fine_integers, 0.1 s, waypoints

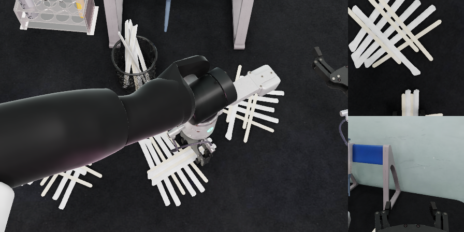R 566 -291 206, 96 28 -9, 28 -96 1, 71. L 438 -52 18, 1 0 -100, -84 -55 -1, 42. Camera 164 -1 855, 38 -1 -93, 2 -100 2
56570,-29141,20598,-21639,-3153,-19879,7120,43805,-5191,1769,-27610,14914,-100,4182

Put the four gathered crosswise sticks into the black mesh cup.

56567,-29079,20633,-21629,-3142,-19862,7160,43608,-5394,1169,-27659,15062,-77,2990
